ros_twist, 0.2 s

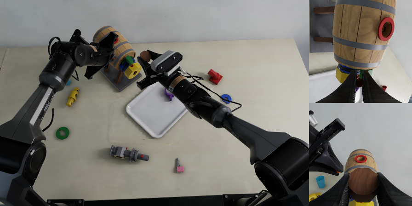R 434 14 296, 76 64 -8, 64 -77 -1, 33. L 478 132 246, 56 -29 -78, 53 -59 60, 9. Camera 2 -4 857, 44 -1 -90, -3 -100 0

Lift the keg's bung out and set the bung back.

right_twist: {linear: {x: -0.001, y: -0.003, z: 0.000}, angular: {x: 0.00, y: 0.00, z: 0.00}}
right_gripper: {position: 0.019}
left_twist: {linear: {x: 0.057, y: 0.005, z: 0.022}, angular: {x: 0.51, y: -0.28, z: -0.37}}
left_gripper: {position: 0.000}
